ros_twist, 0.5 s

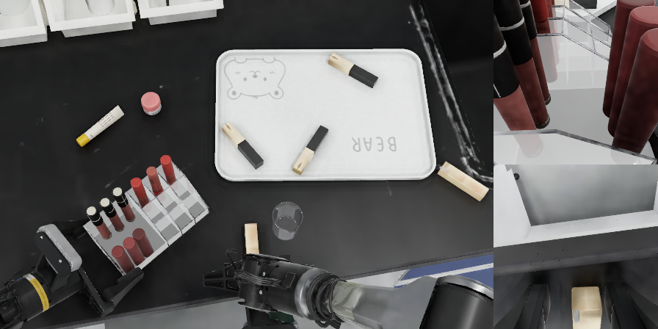R 238 -51 15, 30 -3 -95, 8 100 -1, 36. L 312 167 27, 47 -78 -41, -85 -52 1, 93. Camera 0 8 968, 41 -7 -91, -17 -99 0

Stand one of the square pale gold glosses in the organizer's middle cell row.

right_twist: {linear: {x: -0.001, y: -0.001, z: -0.007}, angular: {x: -0.02, y: 0.01, z: -0.01}}
right_gripper: {position: 0.036}
left_twist: {linear: {x: 0.000, y: 0.000, z: 0.000}, angular: {x: 0.00, y: 0.00, z: 0.00}}
left_gripper: {position: 0.083}
